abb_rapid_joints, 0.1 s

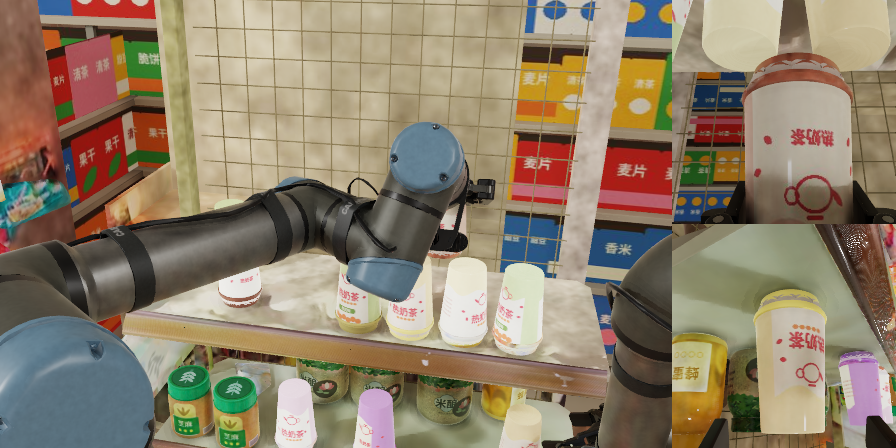R joints -99 -107 -145 15 145 127, 418 -229 123, 41 76 -50, -88 48 0, 88. L joints -122 -72 -111 -30 118 163, 432 -24 505, 87 2 -50, -2 100 0, 64. Camera -537 -115 883, 88 23 -40, 26 -97 0
T_ROB_R: MoveAbsJ [-99.2,-106.9,-145.0,14.7,145.3,127.4], vmax, fine, tool0;
T_ROB_R: g_MoveTo 87.6;
T_ROB_L: MoveAbsJ [-121.6,-71.9,-110.9,-29.6,117.8,162.9], vmax, fine, tool0;
T_ROB_L: g_MoveTo 63.7;

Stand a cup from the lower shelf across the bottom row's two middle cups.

T_ROB_R: MoveAbsJ [-95.3,-112.0,-144.4,23.5,143.1,132.8], vmax, fine, tool0;
T_ROB_L: MoveAbsJ [-121.6,-72.1,-112.6,-27.8,117.8,162.9], vmax, fine, tool0;
T_ROB_L: g_MoveTo 23.7;
